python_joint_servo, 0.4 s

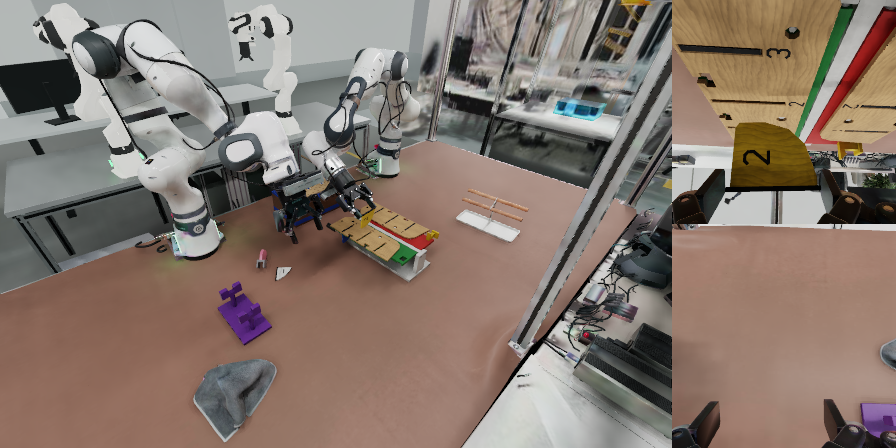R joints 38 -18 -18 -154 -44 160 55, 464 -335 243, 47 4 -88, 9 -100 1, 84. L joints -68 31 -2 -102 72 121 55, 413 -47 182, 82 11 -57, -14 99 -1, 77. Camera 1050 -716 775, -63 52 -58, 64 77 0
right.servo_j([0.670, -0.318, -0.315, -2.680, -0.769, 2.796, 0.956])
right.gripper.move(0.084)
left.servo_j([-1.191, 0.546, -0.031, -1.786, 1.250, 2.116, 0.952])
left.gripper.move(0.077)

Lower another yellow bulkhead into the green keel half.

right.gripper.move(0.085)
left.servo_j([-1.193, 0.609, -0.017, -1.758, 1.328, 2.137, 0.956])
left.gripper.move(0.065)
